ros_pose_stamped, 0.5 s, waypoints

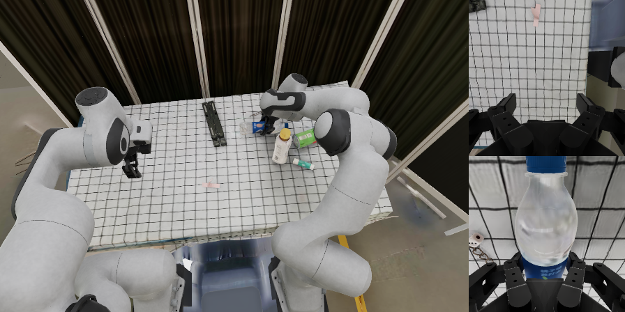R 645 -201 27, -2 38 -93, -100 0 2, 54. L 337 257 321, 1 0 -100, -100 -1 -1, 85. Camera -109 -39 1114, 49 -2 -87, -7 -100 -2
right_pose: {position: {x: 0.6451, y: -0.2011, z: 0.0272}, orientation: {x: -0.694, y: 0.694, z: 0.143, w: 0.129}}
right_gripper: {position: 0.0535}
left_pose: {position: {x: 0.3366, y: 0.2566, z: 0.3213}, orientation: {x: -0.710, y: 0.704, z: -0.005, w: 0.004}}
left_gripper: {position: 0.0849}

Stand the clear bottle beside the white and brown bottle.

right_pose: {position: {x: 0.6453, y: -0.2028, z: 0.0610}, orientation: {x: -0.696, y: 0.701, z: 0.107, w: 0.112}}
right_gripper: {position: 0.0135}
